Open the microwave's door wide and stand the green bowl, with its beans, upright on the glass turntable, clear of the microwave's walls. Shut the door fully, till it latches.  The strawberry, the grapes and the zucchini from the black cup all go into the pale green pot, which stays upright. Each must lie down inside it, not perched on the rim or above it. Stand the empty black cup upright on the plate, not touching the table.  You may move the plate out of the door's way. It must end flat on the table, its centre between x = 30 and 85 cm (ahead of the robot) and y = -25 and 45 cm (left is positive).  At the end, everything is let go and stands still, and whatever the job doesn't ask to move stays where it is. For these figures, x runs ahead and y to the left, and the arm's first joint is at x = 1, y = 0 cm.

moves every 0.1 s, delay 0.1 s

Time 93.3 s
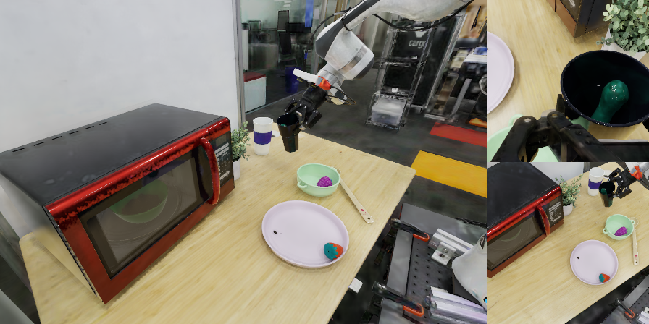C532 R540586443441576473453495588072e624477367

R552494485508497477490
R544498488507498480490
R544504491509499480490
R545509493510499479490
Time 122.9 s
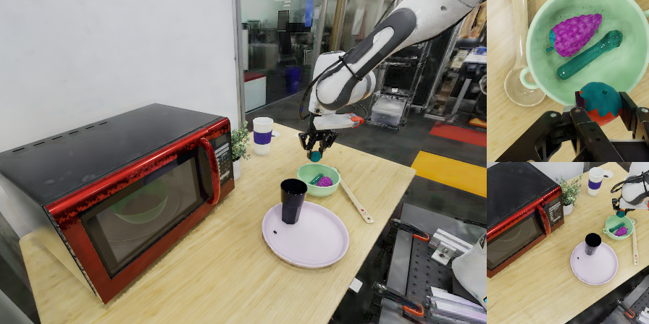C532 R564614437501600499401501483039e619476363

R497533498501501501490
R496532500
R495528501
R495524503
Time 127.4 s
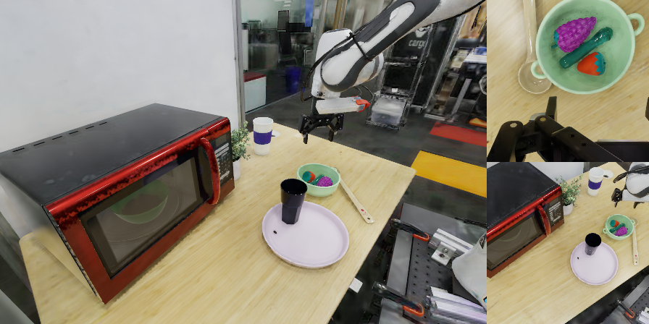C532 R564598436502600502401503485088e623471353

R499504498498499502500
R499504498498498502500
R498503499499498502500
R498502500
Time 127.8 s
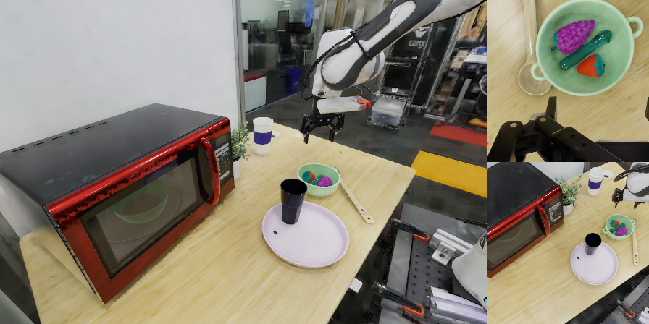C532 R564598435501600500401501484087e624471353

R498501501
R498501502
R499500502
R499500502
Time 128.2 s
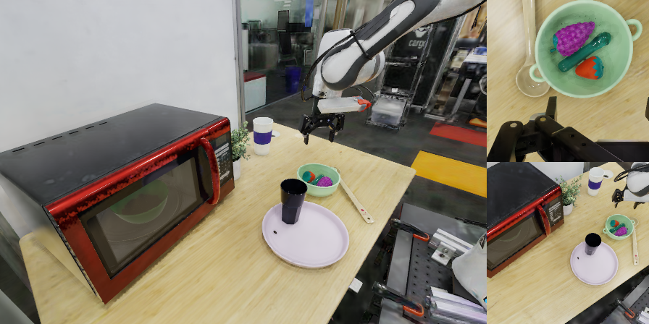C532 R564599435501600500401501484087e624471353

R499500502
R499500502
hold
hold
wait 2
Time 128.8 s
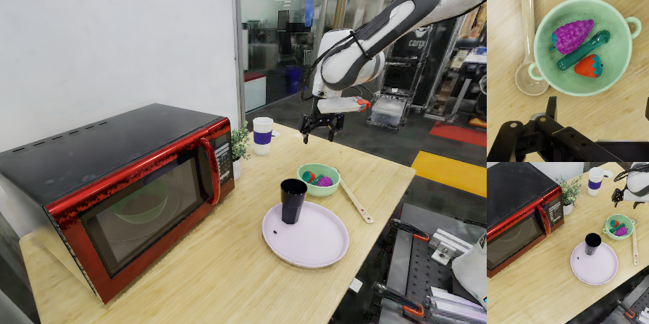C532 R564599436500600500401500484087e624471353

hold
hold
hold
hold
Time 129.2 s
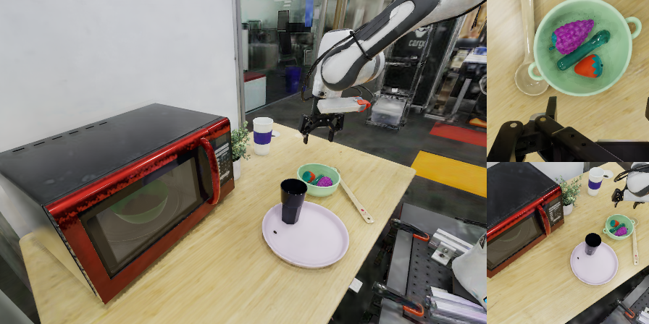C532 R564599436500600500401500484087e624471353

hold
hold
hold
hold
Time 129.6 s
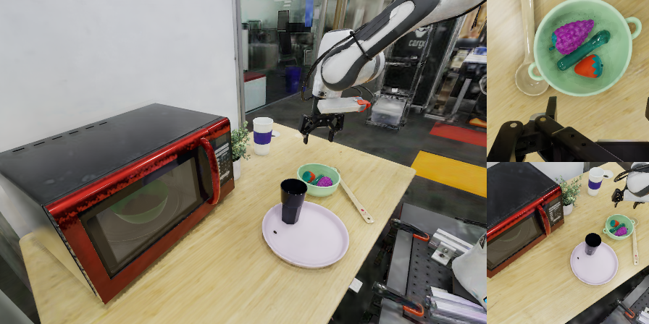C532 R564599436500600500401500484087e624471353

done
